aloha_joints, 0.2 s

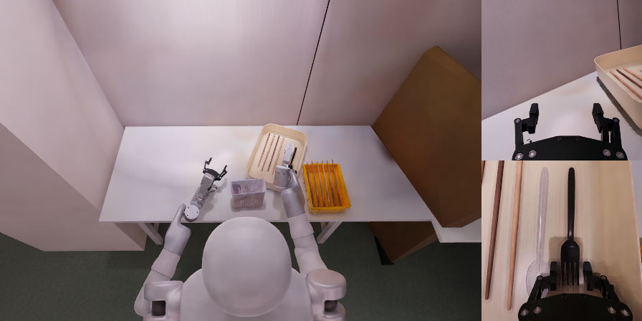R joints 36 6 -17 -76 60 58 -69, 611 -253 23, 57 -31 -76, -35 -93 13, 33. L joints -13 23 26 -94 -11 2 -1, 588 97 137, 90 -43 8, -39 -88 -26, 69. Camera -81 16 1206, 54 -2 -84, -4 -100 0
[-0.224, 0.409, 0.446, -1.641, -0.195, 0.030, -0.025, 1.00, 0.623, 0.097, -0.301, -1.331, 1.040, 1.018, -1.204, 0.48]

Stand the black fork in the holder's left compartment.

[-0.224, 0.409, 0.446, -1.641, -0.195, 0.030, -0.025, 1.00, 0.621, 0.126, -0.339, -1.336, 1.088, 0.988, -1.221, 0.19]
